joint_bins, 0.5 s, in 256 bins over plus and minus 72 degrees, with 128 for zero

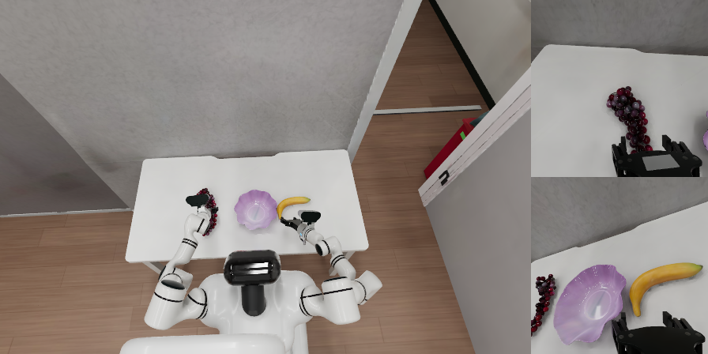R joints 12 104 -120 -76 41 22 22, 428 -149 91, 63 38 -68, 12 -91 -39, 63. L joints -29 -115 -82 -71 176 -59 -36, 484 247 103, 56 9 -82, 16 -99 0, 63. Camera -126 -43 1468, 50 0 -87, -2 -100 -1

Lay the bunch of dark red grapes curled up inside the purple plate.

127 133 132 127 121 135 132 255 125 135 141 129 123 127 114 255
